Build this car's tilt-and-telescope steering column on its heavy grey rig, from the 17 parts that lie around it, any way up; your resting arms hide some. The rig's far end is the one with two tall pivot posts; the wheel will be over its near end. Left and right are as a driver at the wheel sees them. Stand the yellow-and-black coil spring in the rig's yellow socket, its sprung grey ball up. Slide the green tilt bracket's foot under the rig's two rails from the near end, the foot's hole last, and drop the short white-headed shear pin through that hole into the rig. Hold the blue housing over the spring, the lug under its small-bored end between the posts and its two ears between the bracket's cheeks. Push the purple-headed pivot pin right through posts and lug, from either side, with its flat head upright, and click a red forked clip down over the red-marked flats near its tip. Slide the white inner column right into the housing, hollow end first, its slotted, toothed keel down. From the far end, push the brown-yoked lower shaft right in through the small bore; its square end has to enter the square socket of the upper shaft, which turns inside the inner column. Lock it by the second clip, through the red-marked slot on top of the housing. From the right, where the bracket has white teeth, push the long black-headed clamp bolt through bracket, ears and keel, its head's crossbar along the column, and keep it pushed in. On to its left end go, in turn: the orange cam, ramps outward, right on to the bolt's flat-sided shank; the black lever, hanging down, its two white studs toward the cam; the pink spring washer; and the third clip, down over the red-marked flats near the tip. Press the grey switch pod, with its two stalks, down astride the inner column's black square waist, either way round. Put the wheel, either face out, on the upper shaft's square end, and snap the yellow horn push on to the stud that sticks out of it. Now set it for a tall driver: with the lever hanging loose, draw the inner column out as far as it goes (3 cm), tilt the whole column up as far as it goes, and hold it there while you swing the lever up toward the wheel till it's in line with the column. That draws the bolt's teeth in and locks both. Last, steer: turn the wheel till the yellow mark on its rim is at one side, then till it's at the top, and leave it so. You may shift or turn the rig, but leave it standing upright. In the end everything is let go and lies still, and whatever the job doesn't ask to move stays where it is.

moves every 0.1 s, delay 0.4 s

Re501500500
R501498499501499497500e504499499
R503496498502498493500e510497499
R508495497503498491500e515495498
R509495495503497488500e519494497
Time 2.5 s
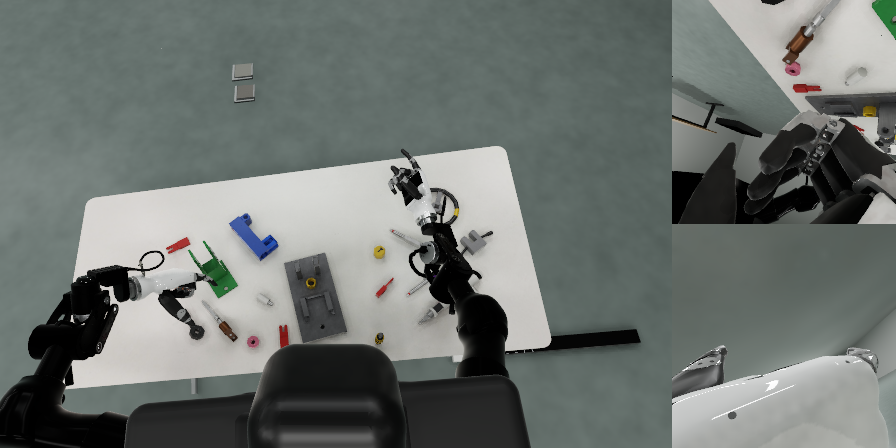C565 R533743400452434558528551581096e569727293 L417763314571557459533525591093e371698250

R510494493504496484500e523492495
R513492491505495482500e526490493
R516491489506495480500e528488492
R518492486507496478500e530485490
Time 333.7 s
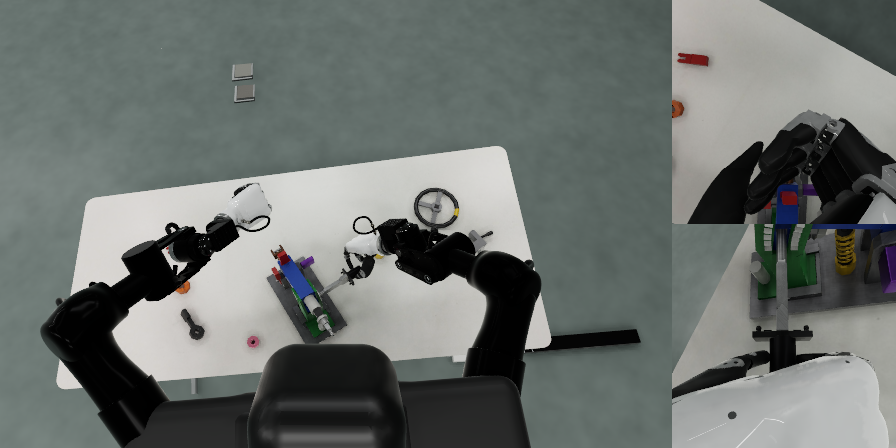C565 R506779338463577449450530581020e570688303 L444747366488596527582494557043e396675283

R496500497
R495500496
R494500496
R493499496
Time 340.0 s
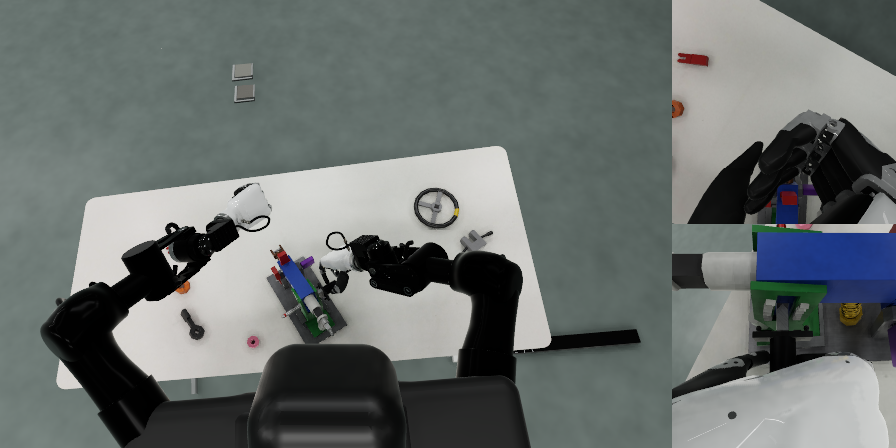C565 R490779329463577449450530581020e563689305 L444747366488596527582494557044e396675283

R498500499
R498500499
R497500499
R500500500
hold
R501499500
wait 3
R502500501
R503500502
R504500503
R504500503
R503500502
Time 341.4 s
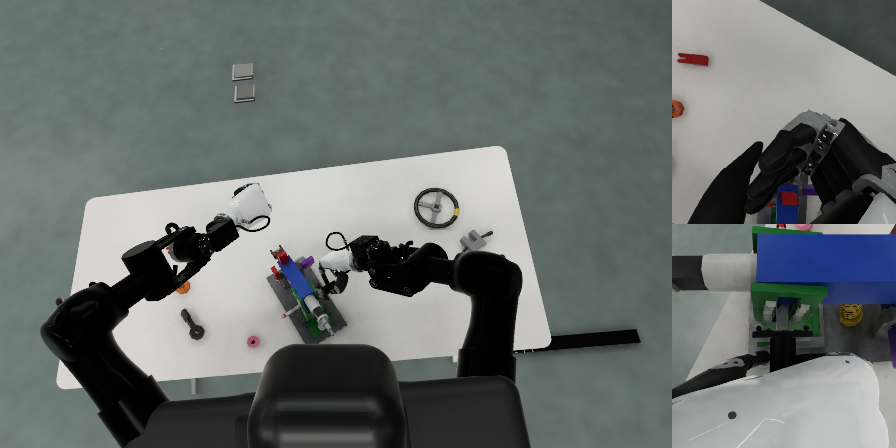C565 R491779329463577449450530581020e564689305 L444747366488596527582494557044e396675283

R502500501
hold
hold
hold
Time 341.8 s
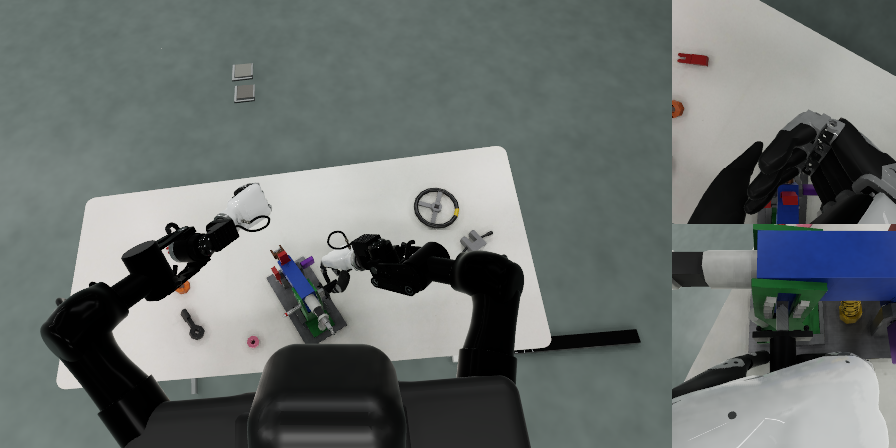C565 R492779329463577449450530581020e564689305 L444747366488596527582494557044e396675283

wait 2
R500499499499499501490
hold
R499500498
R498500498
R497500497
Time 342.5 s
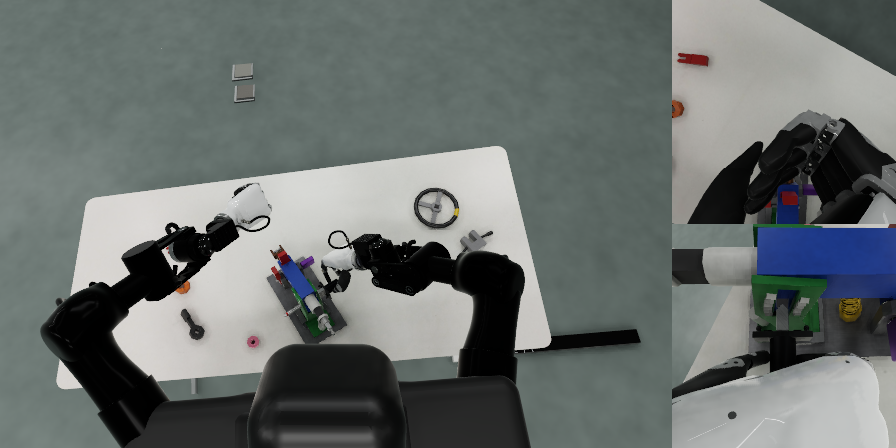C565 R492779329462577448450530581020e564689305 L444747366488596527582494557044e396675283

R497500497
R496499497
R496499497
R495499497
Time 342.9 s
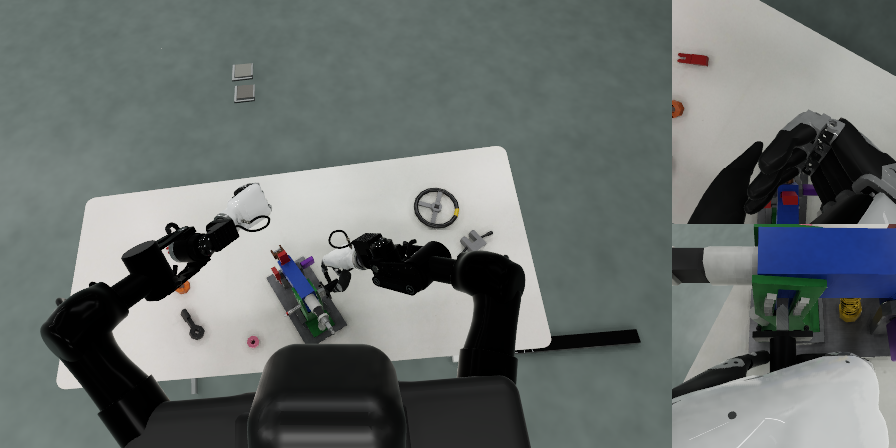C565 R492779329462577448450530581020e564689305 L444747366488596527582494557044e396675283

R495499496
R495499496
R495499497
R495499497
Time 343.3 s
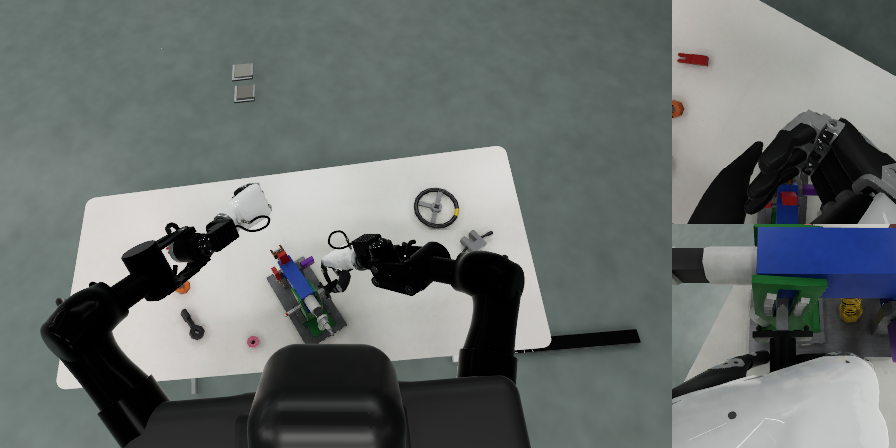C565 R492779329462577448450530581020e564689305 L444747366488596527582494557044e396675283

R495499497
R496499497
R496499497
R495499497
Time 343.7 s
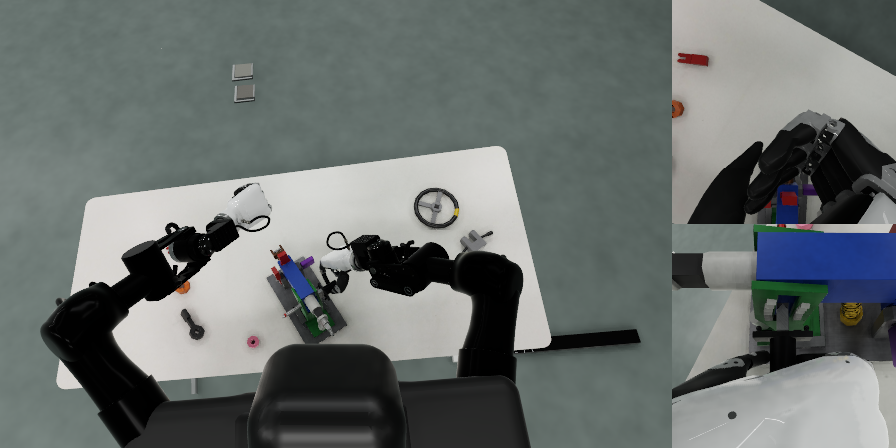C565 R491779328462577448450530581020e564689305 L444747366488596527582494557044e396675283

R495499497
R496499497
R496499497
R496499497
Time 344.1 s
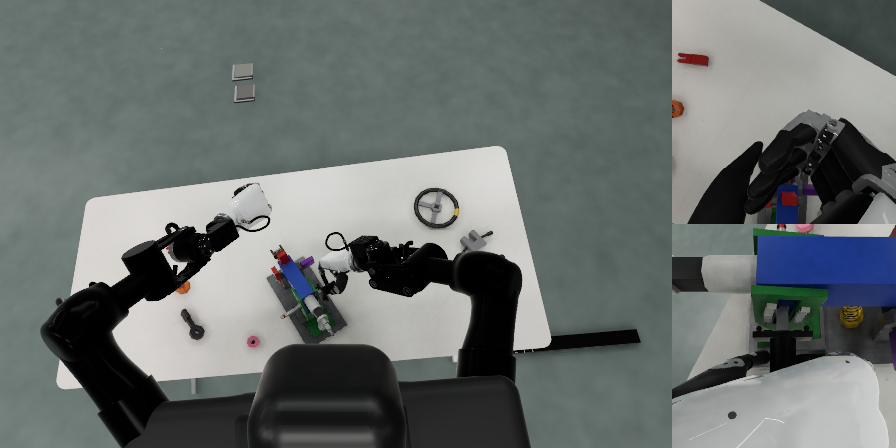C565 R490779328462577448450530581020e563689305 L444747366488596527582494557044e396675283

R496499498
R497499498
R498499498
R498499498
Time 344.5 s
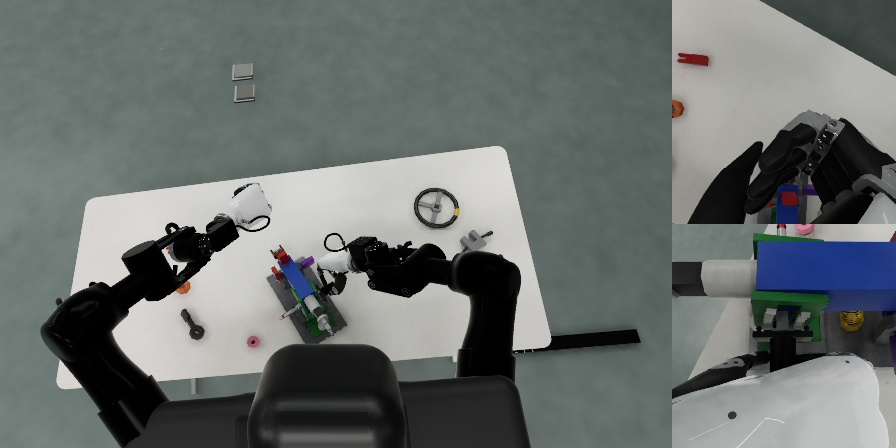C565 R489779328462577448450530581020e563689305 L444747366488596527582494557044e396675283

R498499499
R498499499
R498499499
R498499499
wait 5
R498500499
R498500499
R498500498
R498500498
R498500498
R498500498
R498500499
hold
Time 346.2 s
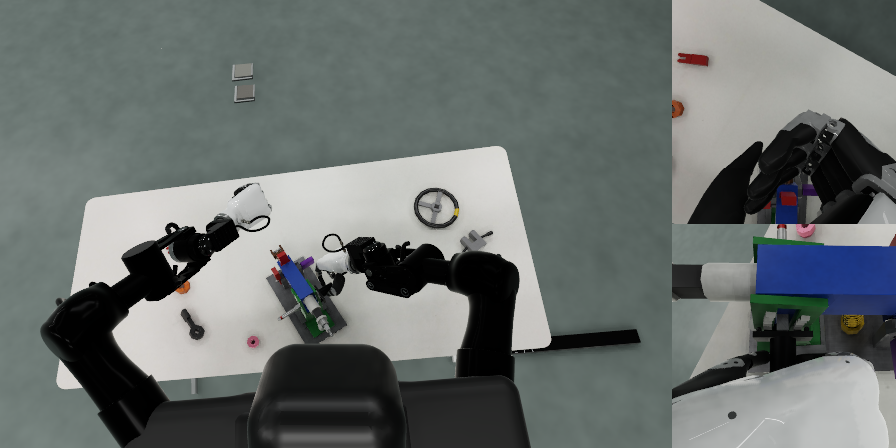C565 R488779327462577448450530581020e562689305 L444747366488596527582494557044e396675283

hold
hold
hold
L500501500e501500500
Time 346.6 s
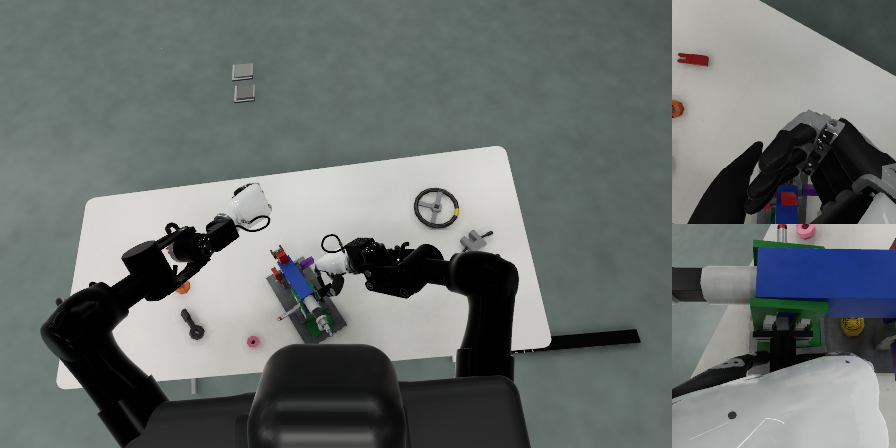C565 R488779327462577448449530581020e562689306 L444747366488596527582494557044e396675283

L501503499499498498500e501500501
L503506498498497495500e501501501
L505509496497496493500e501502502
L505512495496494491500e501503502
L504514494495492489500e501503502
L503515494494490487500e501504502
L501516496494488486500e501505503
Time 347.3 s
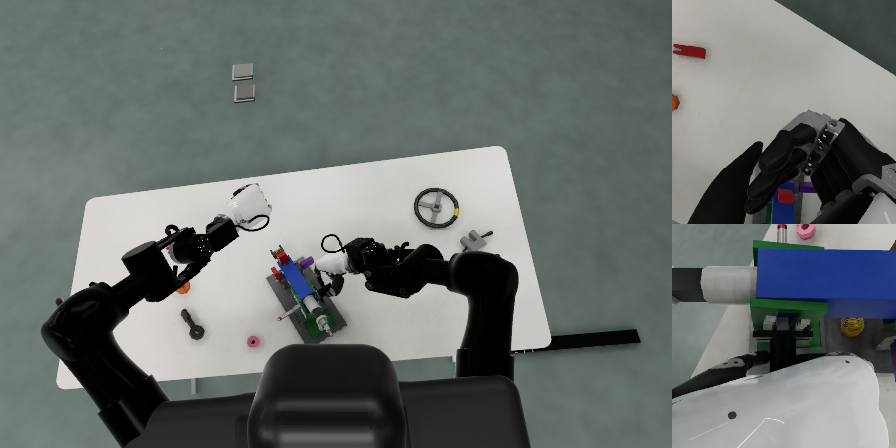C565 R488779327462577448449530581020e562689306 L445749365493597524579490561044e397675283

L498518496494486486500e502505503
L494519497494483486500e502505503
L491519498494481486500e502505503
L485521498493479486500e502506503
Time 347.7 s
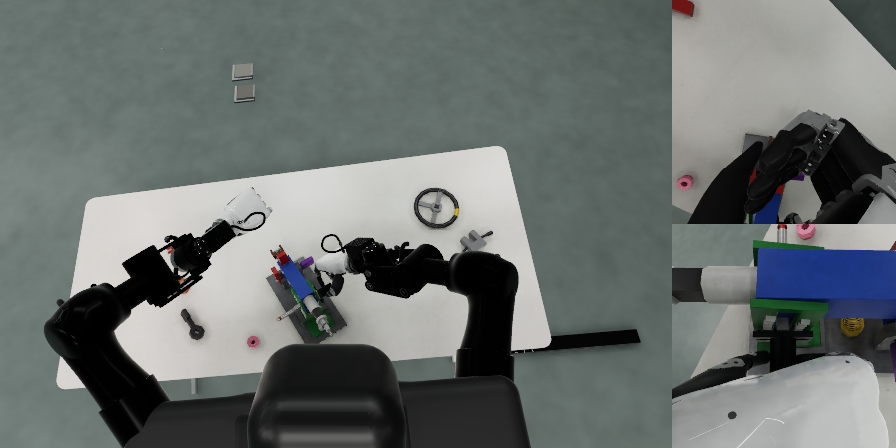C565 R488779327462577448449530581020e562689306 L446755363509598516566482573044e397677284

L480523497493477487500e502506503
L474524497494474489500e502506503
L469525495494473490500e502506503
L465526491494472491500e502506503
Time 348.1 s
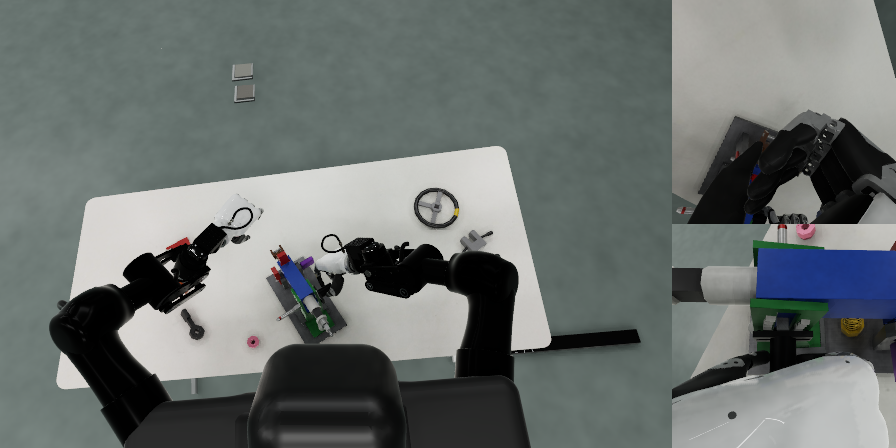C565 R488779327462577448449530581020e562689306 L441763363527596511537479590044e397679285

L461526488494471493500e502506503
L459527484494472495500e502506503
L458526481494472497500e502507503
L458524477494473498500e501506503
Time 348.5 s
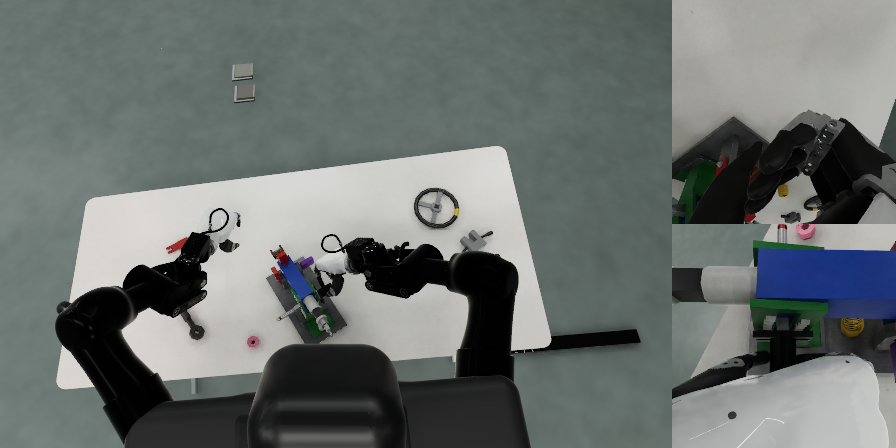C565 R488779327462577448449530581020e562689306 L427773361536592517494485599044e398681286

L459523474494474500500e502506502
L462520472495475501500e502506502
L466517471495478501500e502505502
L470515472495481501500e501504502
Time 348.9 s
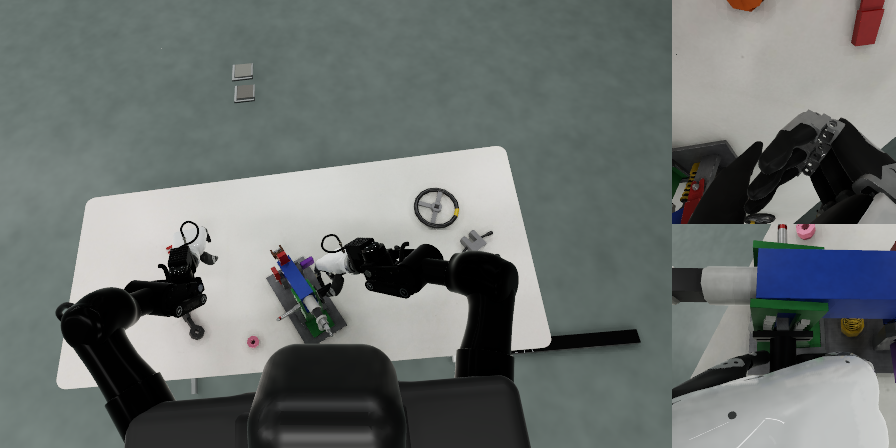C565 R488779327462577448449530581020e562689306 L409783354533591524452495588044e399683287

L475511476496483502500e501504502
L481509480497486502500e501503502
L486506485498491501500e501502501
L492503491499495501500e501501501
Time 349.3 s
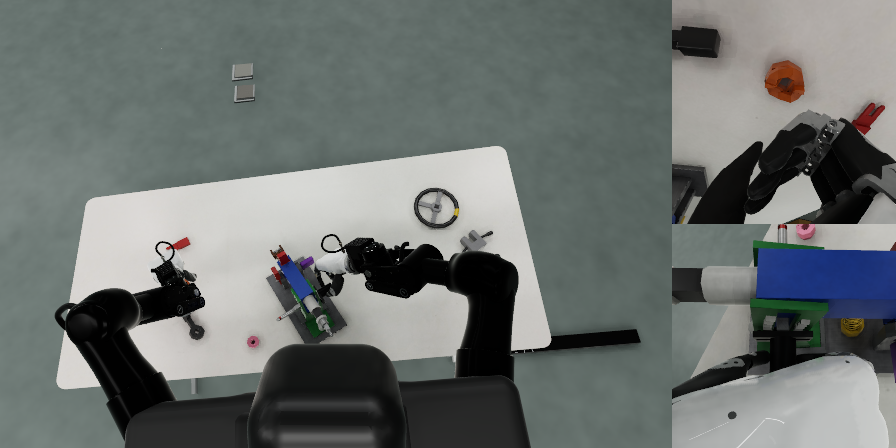C565 R488779327462577448449530581020e562689306 L393790343523594527425500566044e399685288

L498501497e500501500
hold
hold
hold
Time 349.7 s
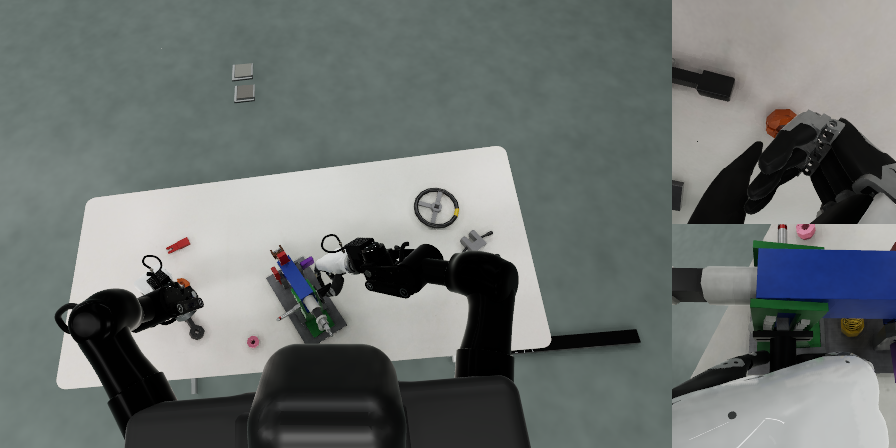C565 R488779327462577448449530581020e562689306 L386793336517595527416500554044e399686288

hold
L499500499500500500522
L499500500500500500522
L500500500500500500511
hold
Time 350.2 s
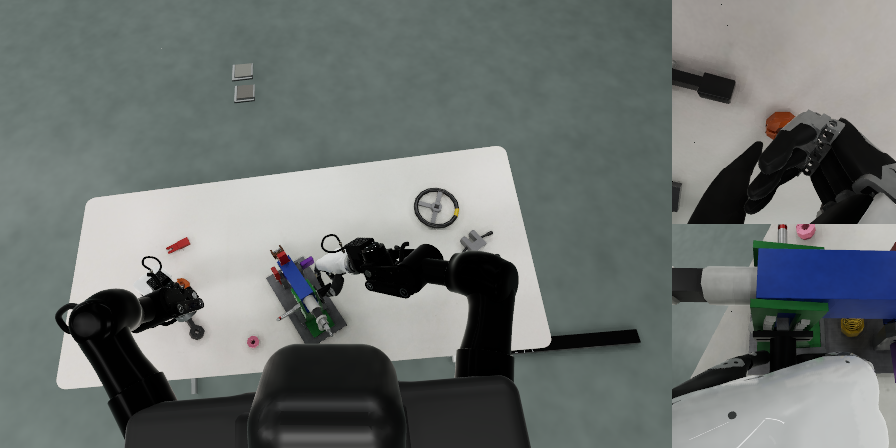C565 R488779327462577448449530581020e562689306 L387793336517595527416500554044e399686289

hold
hold
L501506502
L502511503500501500500
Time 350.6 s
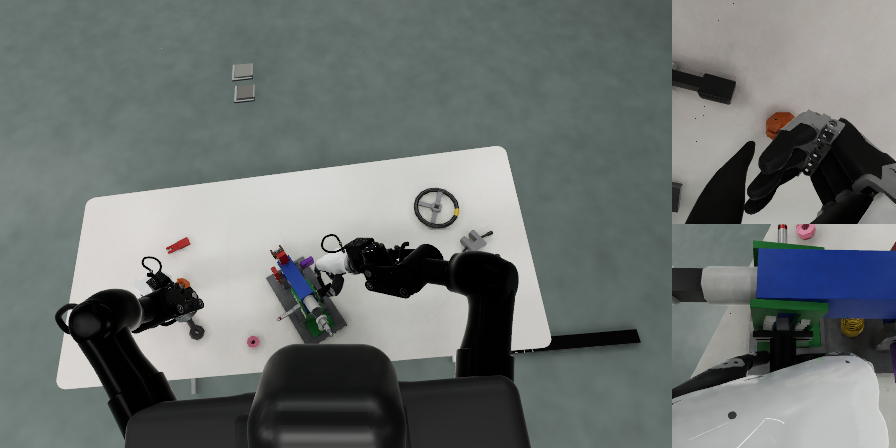C565 R488779327462577448449530581020e562689306 L386793336517595527416500554062e399687289

L503514503500502500500
L504515504e515510510
L504515504e518510512
L508511507
L505509504
L502506501499501500480
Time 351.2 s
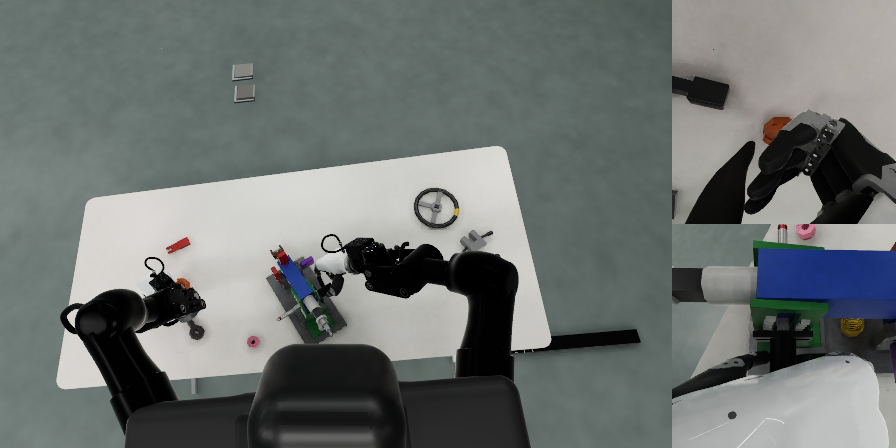C565 R488779327462577448449530581020e562689306 L386798336517595527416500554062e401690290

L502504500499501500480
L501502500500500500460e508500504
L501501500500500500460e508499504
L503499503500501500466
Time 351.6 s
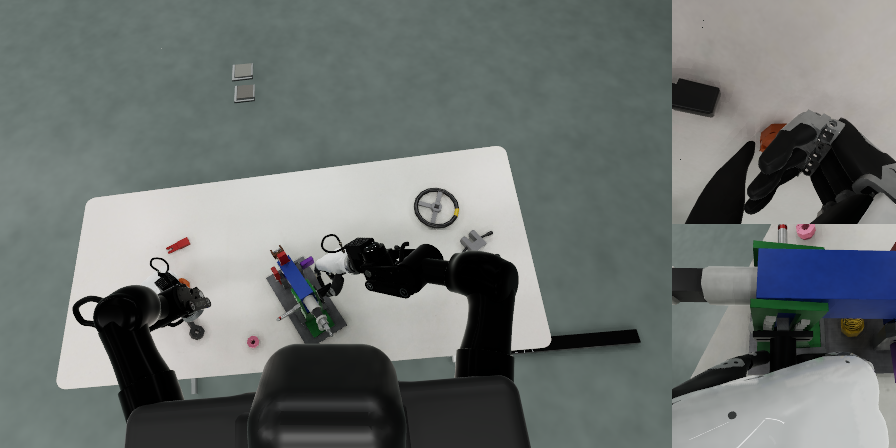C565 R488779327462577448449530581020e562689306 L388801338517595526417500555057e405693293

L503500502500501500466
L501500501500500500466
hold
hold
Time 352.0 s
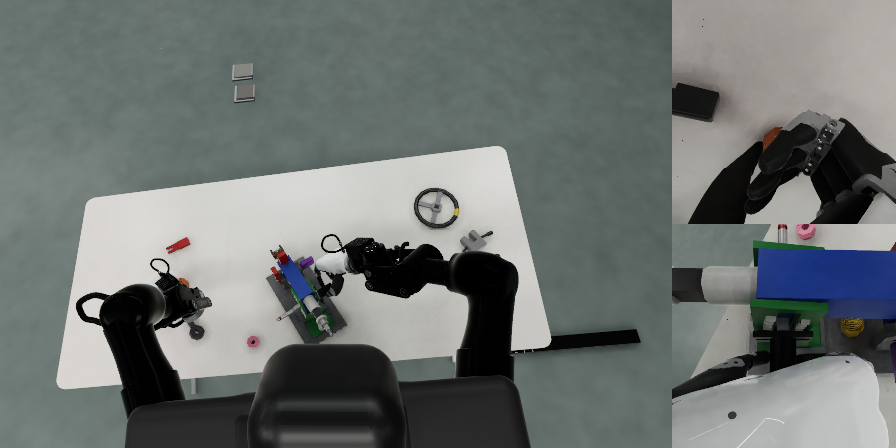C565 R488779327462577448449530581020e562689306 L388802338517595526417500555039e407693293

L500488500
L500476500
L494464505
L489458508
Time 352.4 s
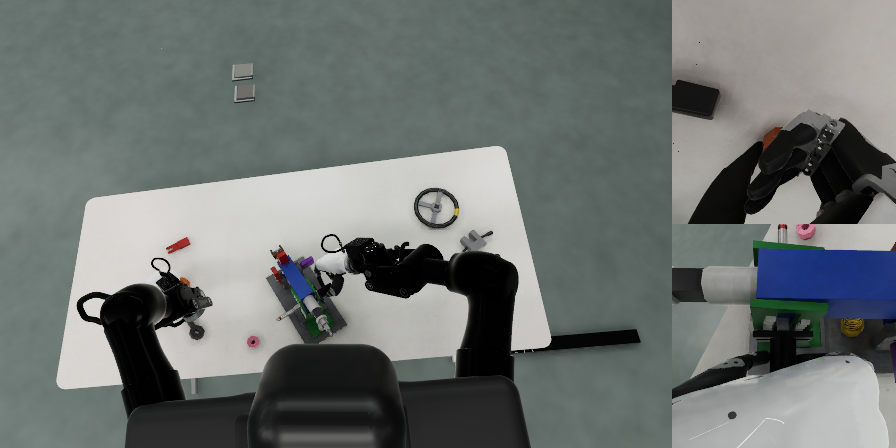C565 R488779327462577448449530581020e562689306 L388802338517595526417500555039e407691293

L484456511e502463491
L483457511e504465490
L494472511
L498489506
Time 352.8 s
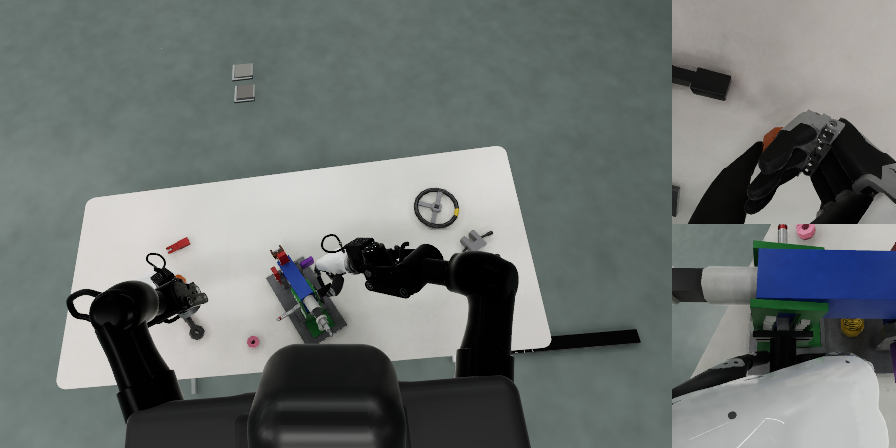C565 R488779327462577448449530581020e562689306 L386790339517595525417500556039e407683292

hold
hold
hold
L503502498501500498490e497500499
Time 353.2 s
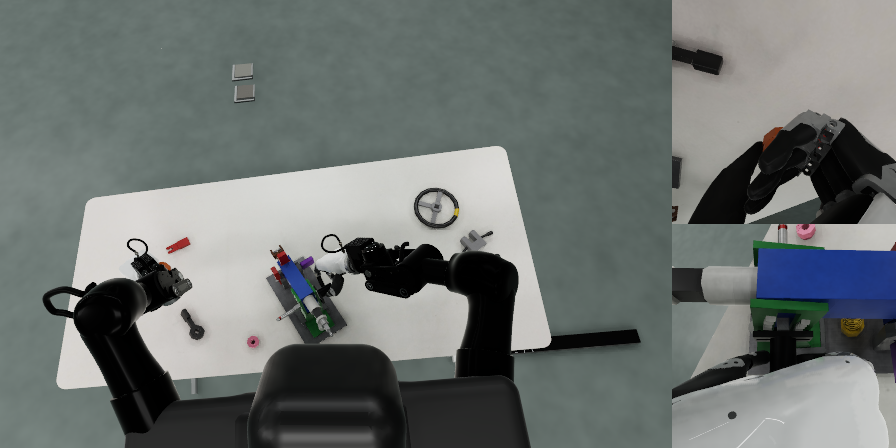C565 R488779327462577448449530581020e562689306 L382779342517595526417499555039e407674289

L513509495501500493490e492503497
L526516492501500487490e485506494
L537521487501500482490e479509491
L546519486503499477490e473512487
L553512488505498473490e468514482
L555500492508497470490e466515476
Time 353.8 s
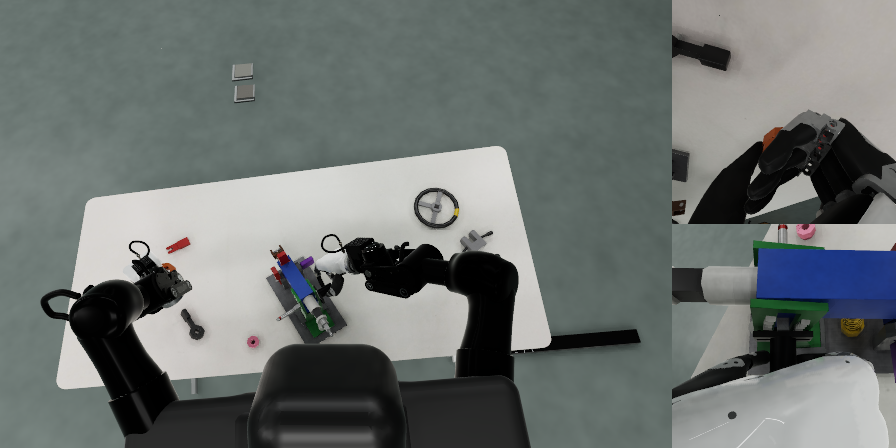C565 R488779327462577448449530581020e562689306 L389783341527593527418507556039e403675287

L552484497512496469490e465515471
L546466504516494470490e465514466
L534449510519493471490e467513461
L519434512522492473490e470511456
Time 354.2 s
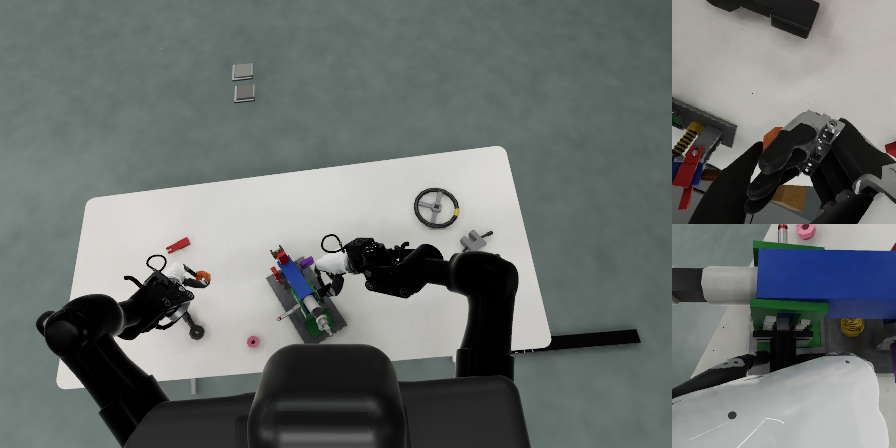C565 R488779327462577448449530581020e562689306 L413786338560572534426534559039e392680281

L504422512524491477490e474508452
L490414508526490481490e479505451
L480411501527490485490e484501451
L475411494527491490490e489498452
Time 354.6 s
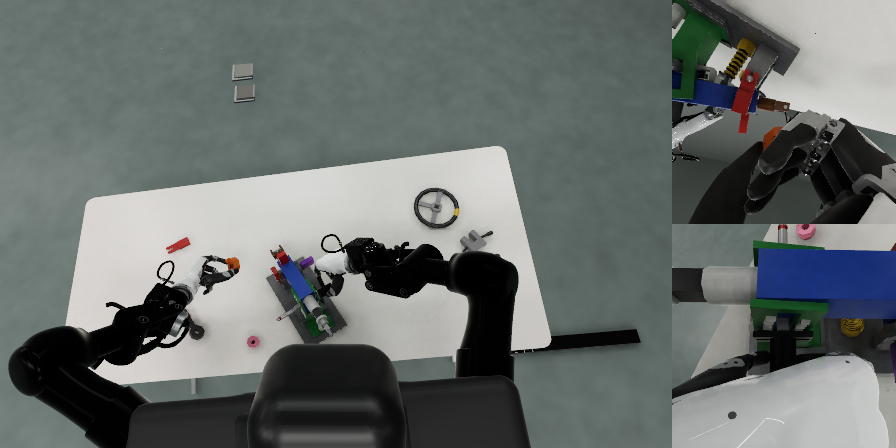C565 R488779327462577448449530581020e562689306 L432763343581527553441545567039e379685266

L473414487527491494490e494495454
L475423480524492497490e498493458
L481432476521494499490e501491463
L486443476518495501490e503491468
